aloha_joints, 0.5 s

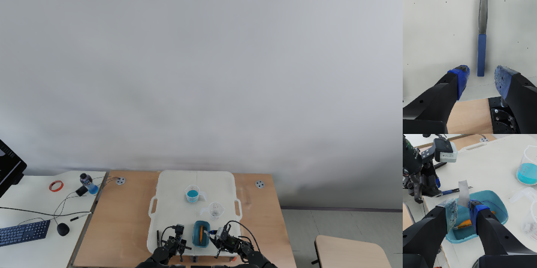R joints 2 50 -43 93 24 25 13, 241 -54 172, 44 83 -35, 88 -47 0, 11. L joints -5 -24 43 80 -32 24 45, 235 107 23, 34 -7 -94, -21 -98 0, 28. Camera -88 14 1238, 70 -1 -72, 1 -100 3
[-0.091, -0.419, 0.751, 1.404, -0.563, 0.410, 0.778, 0.30, 0.032, 0.873, -0.752, 1.623, 0.420, 0.433, 0.221, 0.12]

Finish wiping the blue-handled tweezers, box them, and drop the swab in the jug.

[-0.083, -0.398, 0.744, 1.344, -0.564, 0.389, 0.734, 0.30, 0.032, 0.873, -0.752, 1.623, 0.421, 0.432, 0.221, 0.00]
